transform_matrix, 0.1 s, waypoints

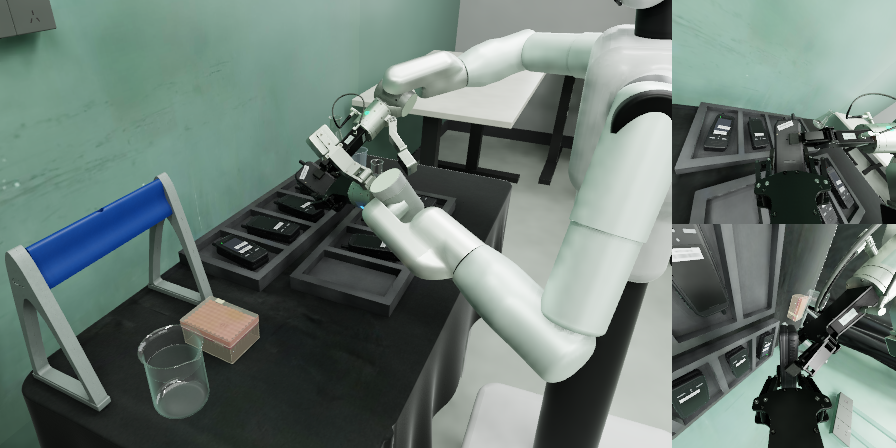R 551 59 191, 31 80 -52, -21 59 78, 27. L 525 79 181, 81 -49 -31, -29 -80 52, 54. Camera 46 928 650, 41 -76 -50, -88 -47 0
right matrix: -0.929 -0.209 0.306 0.551 0.131 0.589 0.797 0.059 -0.347 0.781 -0.520 0.191; gripper: 0.027
left matrix: 0.505 -0.288 0.814 0.525 0.333 -0.804 -0.492 0.079 0.796 0.519 -0.310 0.181; gripper: 0.054

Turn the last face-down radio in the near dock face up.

right matrix: -0.932 -0.209 0.296 0.549 0.124 0.585 0.802 0.061 -0.341 0.784 -0.519 0.190; gripper: 0.014
left matrix: 0.508 -0.289 0.811 0.524 0.325 -0.808 -0.492 0.077 0.797 0.514 -0.316 0.182; gripper: 0.044
